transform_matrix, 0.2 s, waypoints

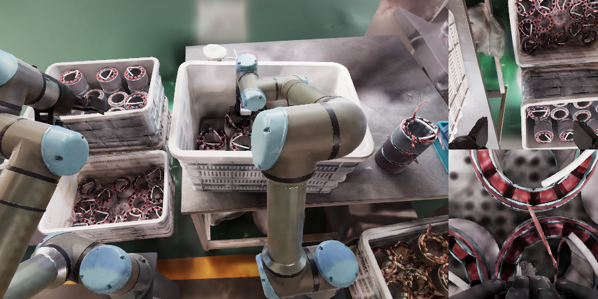R 612 -106 75, -1 -1 -100, 3 100 -1, 0. L 374 362 430, 47 -1 -88, 3 100 0, 88. Camera -124 -23 982, 54 1 -84, -2 -100 -2
right matrix: -1.000 0.029 -0.006 0.612 0.029 1.000 -0.007 -0.106 0.006 -0.007 -1.000 0.075; gripper: 0.000
left matrix: -0.882 0.027 0.471 0.374 0.023 1.000 -0.014 0.362 -0.471 -0.002 -0.882 0.430; gripper: 0.088

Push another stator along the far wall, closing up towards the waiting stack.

right matrix: -1.000 0.030 -0.002 0.612 0.030 1.000 -0.008 -0.101 0.002 -0.008 -1.000 0.100
